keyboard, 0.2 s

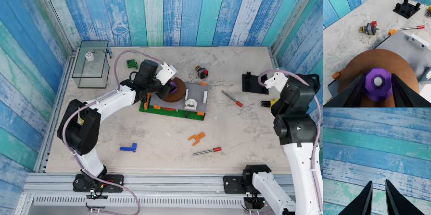R 457 559 412, 75 13 65, -1 -98 20, 18. L 27 791 565, 64 60 48, 60 0 -80, 39. Camera 949, -1 87 49, 100 2 0

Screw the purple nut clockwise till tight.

L> x1
